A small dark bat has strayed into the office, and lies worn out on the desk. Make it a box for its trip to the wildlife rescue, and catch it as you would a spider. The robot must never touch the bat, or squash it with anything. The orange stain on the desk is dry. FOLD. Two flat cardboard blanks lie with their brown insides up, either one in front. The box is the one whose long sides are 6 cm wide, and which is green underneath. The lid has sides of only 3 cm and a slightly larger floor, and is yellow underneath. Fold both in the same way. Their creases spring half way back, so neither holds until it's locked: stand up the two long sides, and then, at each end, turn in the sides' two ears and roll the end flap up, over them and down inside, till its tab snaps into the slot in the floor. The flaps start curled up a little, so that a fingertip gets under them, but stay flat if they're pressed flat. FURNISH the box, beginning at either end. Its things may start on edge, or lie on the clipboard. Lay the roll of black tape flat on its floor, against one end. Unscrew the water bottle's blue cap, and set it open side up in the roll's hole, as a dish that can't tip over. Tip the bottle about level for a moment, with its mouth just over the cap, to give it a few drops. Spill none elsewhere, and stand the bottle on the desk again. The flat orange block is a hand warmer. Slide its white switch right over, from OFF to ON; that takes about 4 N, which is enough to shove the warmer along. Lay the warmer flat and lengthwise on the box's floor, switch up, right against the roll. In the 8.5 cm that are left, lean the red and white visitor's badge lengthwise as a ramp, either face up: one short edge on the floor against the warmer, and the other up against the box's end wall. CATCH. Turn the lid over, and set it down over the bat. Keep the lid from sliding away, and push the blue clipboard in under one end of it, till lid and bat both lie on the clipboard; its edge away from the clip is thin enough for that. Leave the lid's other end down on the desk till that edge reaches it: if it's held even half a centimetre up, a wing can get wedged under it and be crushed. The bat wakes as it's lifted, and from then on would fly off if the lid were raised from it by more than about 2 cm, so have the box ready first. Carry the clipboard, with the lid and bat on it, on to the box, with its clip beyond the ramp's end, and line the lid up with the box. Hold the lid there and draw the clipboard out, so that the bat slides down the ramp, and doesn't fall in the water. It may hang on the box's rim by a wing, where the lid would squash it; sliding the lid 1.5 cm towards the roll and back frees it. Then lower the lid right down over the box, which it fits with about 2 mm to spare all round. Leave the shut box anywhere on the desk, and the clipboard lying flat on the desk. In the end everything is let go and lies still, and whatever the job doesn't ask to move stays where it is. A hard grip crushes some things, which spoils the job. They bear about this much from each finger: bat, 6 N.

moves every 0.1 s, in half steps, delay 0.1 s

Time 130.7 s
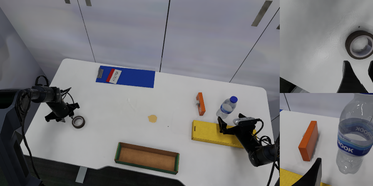C559 R604720351483540590598502517099 L416719348503600498589498546030

hold
hold
hold
hold
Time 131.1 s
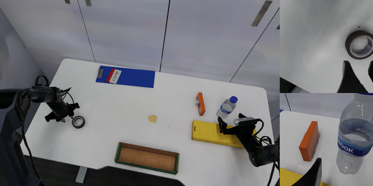C559 R603719351483539590598502518099 L416719348503600498589498546030

hold
L503530504
L507560505
L507556505
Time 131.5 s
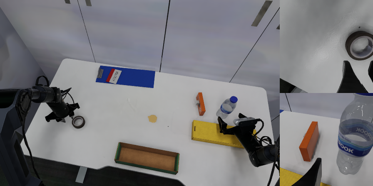C559 R603719351482539590598502518099 L416721349503600498589499546030

L507562505
L505570507
L505556507
L505540503
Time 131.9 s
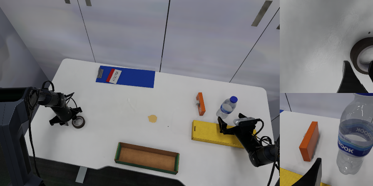C559 R603719351482539590598502518099 L416732349503600498588499547030

L505528505
L505528505
L507528503
L506520501500500500495
